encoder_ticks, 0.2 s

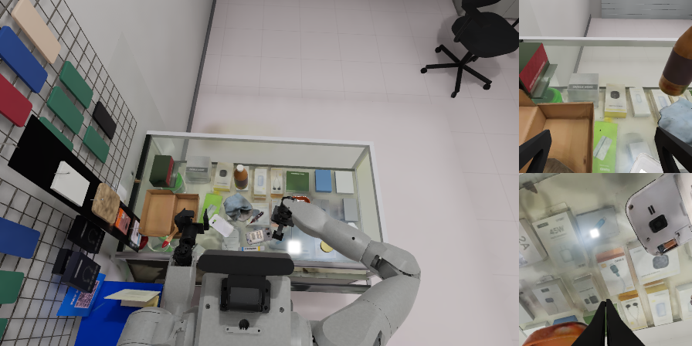R joints -43 -46 74 105 39 14 79, 455 -126 48, 0 0 -100, 29 96 0, 1. L joints -30 4 3 -126 5 26 0, 449 250 147, 93 0 -36, 1 -100 1, 89. Camera 57 -16 1336, 44 0 -90, 5 -100 2
1563,1521,2893,3246,2496,2213,2947,1,1705,2092,2080,618,2105,2348,2052,89

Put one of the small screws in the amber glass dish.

1552,1506,2885,3215,2481,2261,2926,0,1705,2092,2080,618,2105,2348,2052,89
